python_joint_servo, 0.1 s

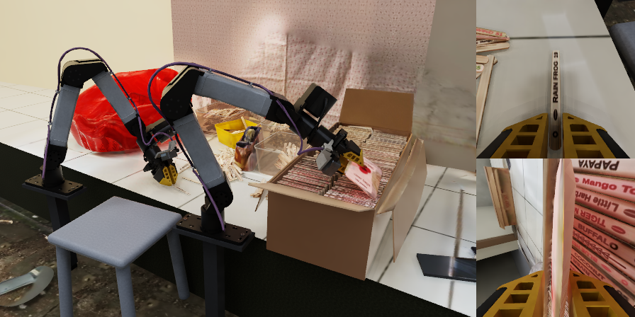R joints -57 67 47 -16 23 105, 142 -628 215, 9 -83 -54, -7 54 -84, 16. L joints -41 111 48 -2 45 51, 198 -25 19, -23 -74 -64, -97 25 7, 8. Camera -809 -776 614, 83 41 -38, 45 -90 0
right.servo_j([-0.987, 1.175, 0.827, -0.285, 0.399, 1.838])
right.gripper.move(0.016)
left.servo_j([-0.711, 1.932, 0.846, -0.039, 0.783, 0.890])
left.gripper.move(0.008)

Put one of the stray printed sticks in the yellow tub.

right.servo_j([-0.990, 1.179, 0.829, -0.282, 0.397, 1.836])
right.gripper.move(0.030)
left.servo_j([-0.715, 1.790, 0.840, -0.056, 0.702, 0.728])
left.gripper.move(0.000)
